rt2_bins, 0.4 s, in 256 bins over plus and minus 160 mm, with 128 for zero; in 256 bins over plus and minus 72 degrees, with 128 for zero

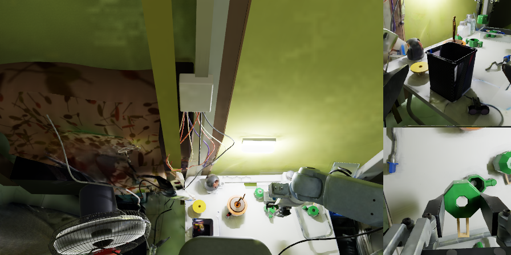R 336 -255 123, 1 11 -99, 100 -3 1, 39. L 188 96 128, 67 -74 -9, -74 -67 0, 100. Camera 15 54 1300, 49 1 -87, 2 -100 0

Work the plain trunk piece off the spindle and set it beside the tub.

0 122 104 91 128 128 100 255 128 128 128 128 128 128 1
